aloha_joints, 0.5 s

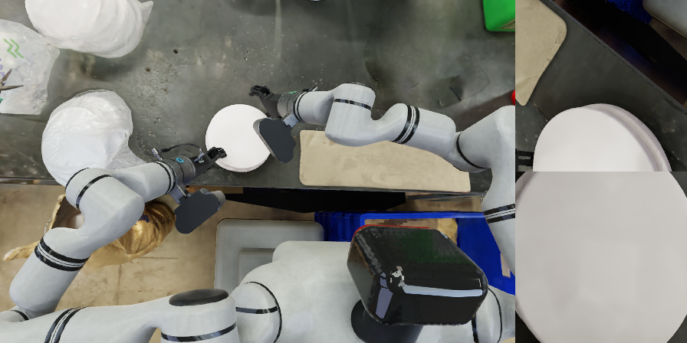R joints 88 107 -133 -66 -120 -64 127, 404 128 31, 34 32 -88, 64 61 47, 62. L joints 7 -61 91 128 95 66 -69, 253 236 53, 31 -39 -87, -55 66 -50, 36. Camera 140 203 723, 13 -10 -99, 3 -99 10
[0.125, -1.059, 1.594, 2.226, 1.658, 1.144, -1.197, 0.58, 1.540, 1.868, -2.322, -1.160, -2.092, -1.119, 2.224, 1.00]

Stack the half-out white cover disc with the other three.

[0.116, -1.094, 1.640, 2.209, 1.709, 1.131, -1.191, 0.55, 1.540, 1.868, -2.322, -1.159, -2.092, -1.120, 2.223, 1.00]
